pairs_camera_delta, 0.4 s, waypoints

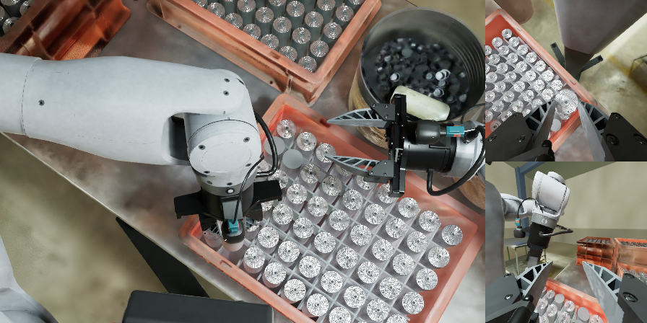R 125 -30 738, -99 -10 5, 11 -95 29, 48. L -16 95 791, 5 56 83, -98 17 -6, 32. Camera 999, 0 -29 -96

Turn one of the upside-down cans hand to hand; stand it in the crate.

R: grip=-1 | L: position x=+0 y=+22 z=+69 rotation rx=-0.2 ry=+0.0 rz=+0.1 grip=-12
